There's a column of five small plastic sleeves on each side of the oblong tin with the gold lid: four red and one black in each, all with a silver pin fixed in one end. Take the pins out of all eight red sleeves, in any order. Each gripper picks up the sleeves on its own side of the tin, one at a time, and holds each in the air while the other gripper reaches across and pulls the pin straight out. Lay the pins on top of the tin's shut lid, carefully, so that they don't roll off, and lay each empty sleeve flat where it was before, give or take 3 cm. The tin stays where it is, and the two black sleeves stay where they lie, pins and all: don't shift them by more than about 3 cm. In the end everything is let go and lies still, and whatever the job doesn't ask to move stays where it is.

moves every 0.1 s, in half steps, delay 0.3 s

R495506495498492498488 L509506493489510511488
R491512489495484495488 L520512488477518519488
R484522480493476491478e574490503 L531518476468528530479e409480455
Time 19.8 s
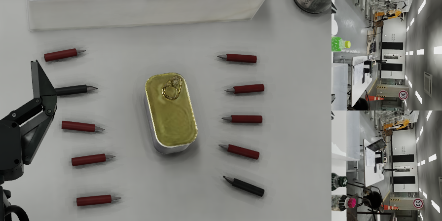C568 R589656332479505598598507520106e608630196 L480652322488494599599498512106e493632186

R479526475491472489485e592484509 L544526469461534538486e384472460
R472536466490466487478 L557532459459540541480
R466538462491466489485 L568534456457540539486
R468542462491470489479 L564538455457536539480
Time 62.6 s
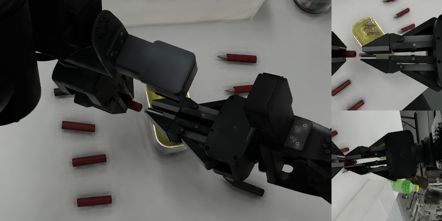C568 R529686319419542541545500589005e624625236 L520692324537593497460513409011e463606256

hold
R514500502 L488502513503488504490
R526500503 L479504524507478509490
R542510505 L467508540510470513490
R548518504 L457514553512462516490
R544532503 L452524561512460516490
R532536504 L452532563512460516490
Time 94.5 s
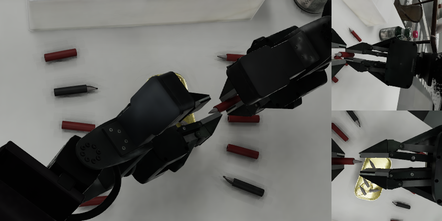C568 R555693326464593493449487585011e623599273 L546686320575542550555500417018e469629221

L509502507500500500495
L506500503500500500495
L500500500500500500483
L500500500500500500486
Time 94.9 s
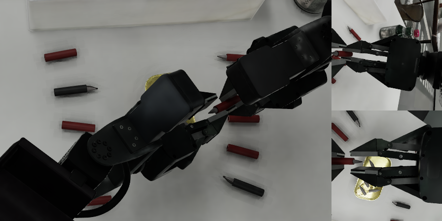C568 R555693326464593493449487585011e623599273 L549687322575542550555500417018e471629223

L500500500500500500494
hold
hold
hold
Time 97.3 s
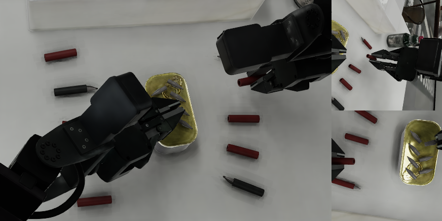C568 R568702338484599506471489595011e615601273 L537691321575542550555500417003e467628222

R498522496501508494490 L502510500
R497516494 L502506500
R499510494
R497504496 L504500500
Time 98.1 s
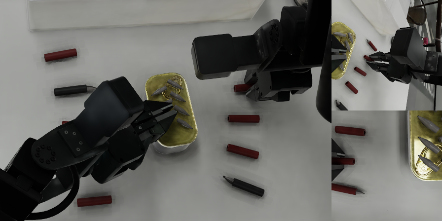C568 R569711339498599511485489598011e601605272 L536696322575542550556500417003e470628225

hold
hold
hold
hold
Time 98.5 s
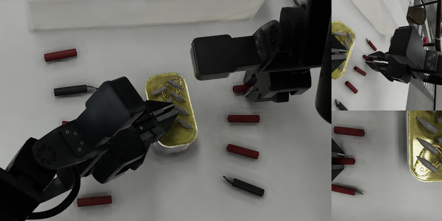C568 R569712339498599510485489598011e601605272 L536696322575542550555500417003e470628225

R500500500500500500514 L500500500500500500514
R500500500500500500514 L500500500500500500510
R500496500500500500512 L500496500500500500507
R500492500 L500492500
R504482502 L500482500
R504470502 L498474498
R499470522510504499500 L489472489500500500506
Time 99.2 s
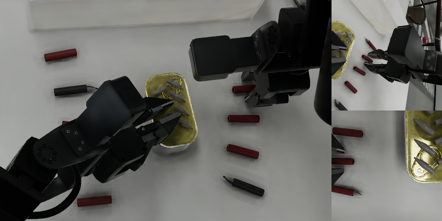C568 R568711339498599510484490598024e602605272 L536695322576542550555501417012e469628225

R495476540518510500500 L481476477500500500506
R490488549524516503500 L474490467
R488498553528518503500 L472496462
R490508533522516503500 L477502471
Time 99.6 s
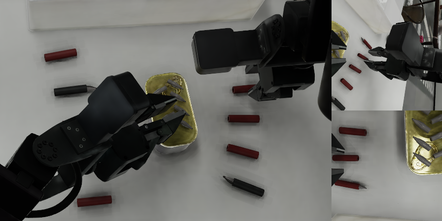C568 R569707341499599515487485598024e605604272 L536690321576542550554501416015e466627222

R494510515516512502500 L484500482
R498508504508506501500 L493498493
R498504500 L496498500
L498496502
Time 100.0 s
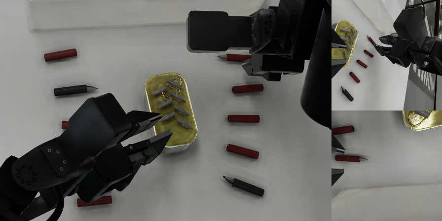C568 R567706350500595532499468595024e601605271 L532690314576543549554500416017e461626216

L498498502
L496498502
hold
hold
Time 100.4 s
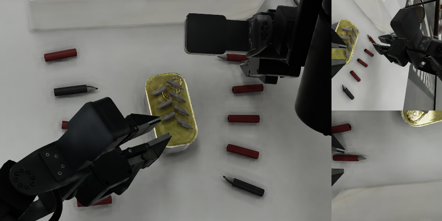C568 R567707350500594534500466594024e601606271 L531689314576542549554500416017e460626215

hold
hold
R500512500
R500526500
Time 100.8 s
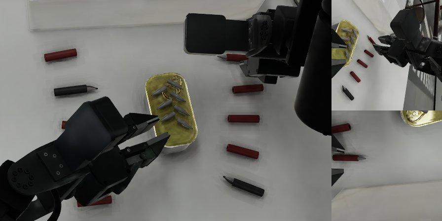C568 R567707350500594534500466594024e600606271 L531689314576542550555500416017e460626215

R500526498500500500495
R501520494498500500495
R500512496498500500494
R500508496
R500506498500500500481
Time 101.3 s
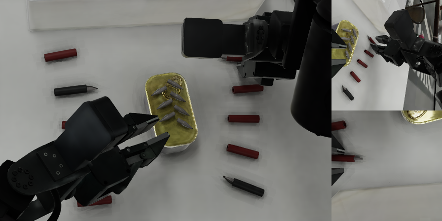C568 R567710351500594535500465594022e595606270 L531689314576542550555500416017e460626215

R500504498500500500482
R500504496500502500490
R500504496498500500490
R500504496498500500490
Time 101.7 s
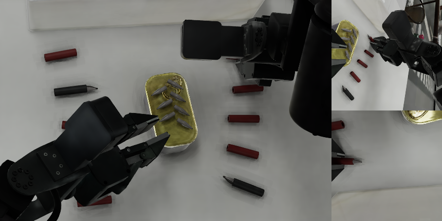C568 R567711351500594535500465594011e593606270 L531689314576542550555500416017e460626215

R500502496
R499502494
R502502496
R504502498
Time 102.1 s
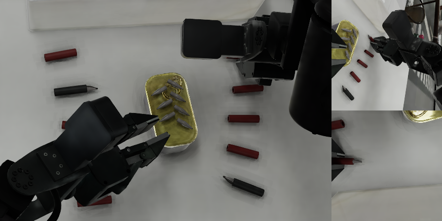C568 R567712351500594534500466594011e592606270 L531689314576542550555500416017e460626215

R504502498
R504502498
R504502498
R504502498
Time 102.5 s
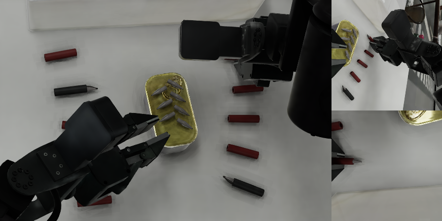C568 R566712351499594534500466594011e592606270 L531689314576542550555500416017e460626215

R504502498
R504502498
R504502498
R504502498
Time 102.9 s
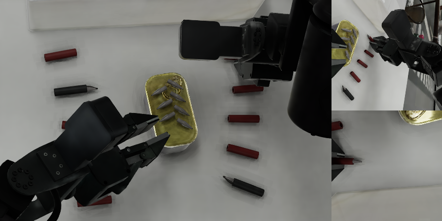C568 R566712351499594534500466594011e592606270 L531689314576542550555500416017e460626215

R504502497
R504490497
R504478498
R496460498495488505490
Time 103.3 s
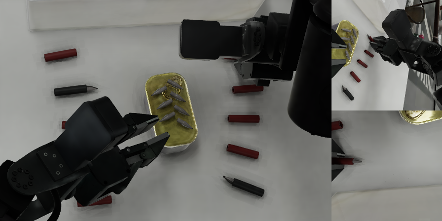C568 R566712351499594534500466594011e593606270 L531689314576542550555500416017e460626215

R491448495491478509490
R489436476488468515490 L513498506
R474430452484460518490 L525496509
R470442432483458520490 L546488518
